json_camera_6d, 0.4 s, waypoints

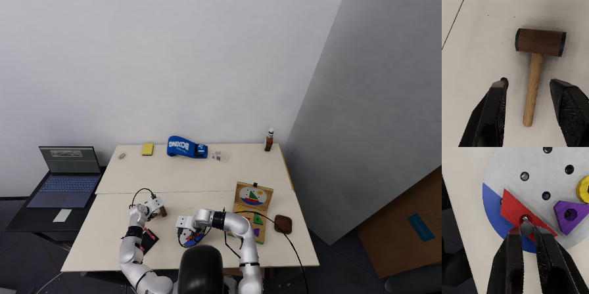R -124 394 869, -29 63 72, 15 -71 68, 11. L -352 338 992, 10 30 95, 58 76 -30, 35. Camera 1023, 0 -69 -73
{"right": {"position": [-0.124, 0.394, 0.869], "rotation": [-0.946, -0.305, -0.113, 0.148, -0.714, 0.684], "gripper": 0.011}, "left": {"position": [-0.352, 0.338, 0.992], "rotation": [0.809, -0.580, 0.100, 0.580, 0.757, -0.302], "gripper": 0.035}}

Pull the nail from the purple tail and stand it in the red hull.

{"right": {"position": [-0.123, 0.401, 0.876], "rotation": [-0.944, -0.309, -0.113, 0.152, -0.714, 0.684], "gripper": 0.000}, "left": {"position": [-0.352, 0.338, 0.992], "rotation": [0.808, -0.581, 0.101, 0.581, 0.756, -0.302], "gripper": 0.036}}
